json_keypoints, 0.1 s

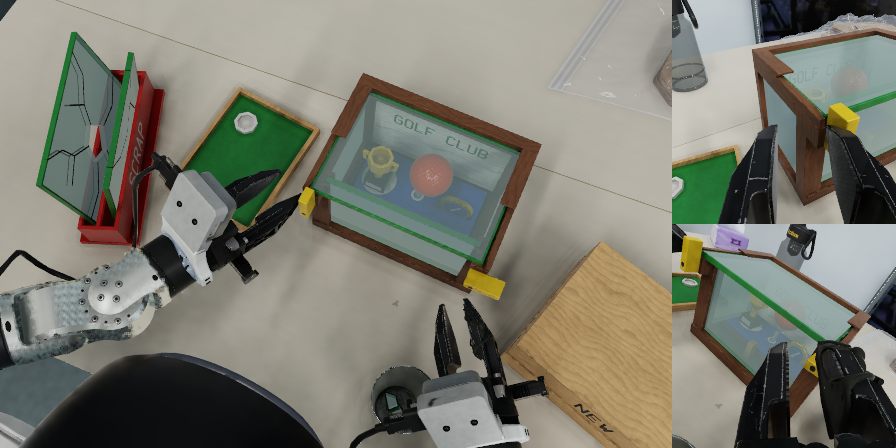R 261 -66 133, 81 58 -8, 56 -72 41, 17. L 297 126 123, 91 -39 -12, -39 -92 0, 27. Camera 99 -34 681, 32 17 -93, 46 -89 0
{"right": {"points": [163.9, -135.5, 142.6, 250.7, -52.2, 125.8, 271.6, -79.3, 141.1]}, "left": {"points": [187.0, 172.9, 137.0, 287.5, 104.7, 123.0, 305.9, 148.0, 123.1]}}

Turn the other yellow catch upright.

{"right": {"points": [167.4, -151.4, 125.3, 257.3, -70.6, 113.1, 278.2, -101.7, 121.3]}, "left": {"points": [186.9, 170.8, 139.5, 285.7, 99.7, 126.9, 305.4, 143.1, 127.0]}}
